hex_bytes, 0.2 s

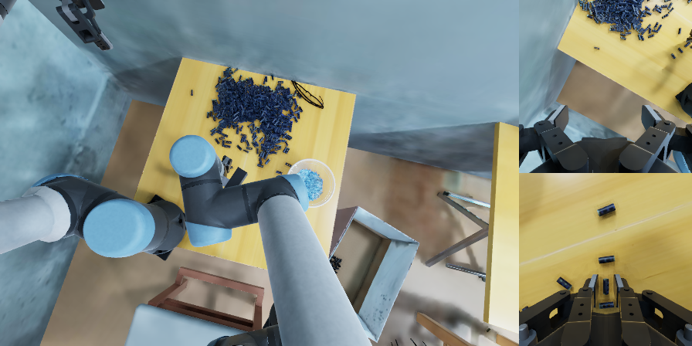R -122 691 115, 0 100 0, -54 0 -84, 19. L -296 379 359, -2 100 1, 28 1 -96, 85. Camera 719, -1 98 20, 100 1 0

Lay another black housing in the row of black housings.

7F57637477F9807ADCA96800800800800800800001
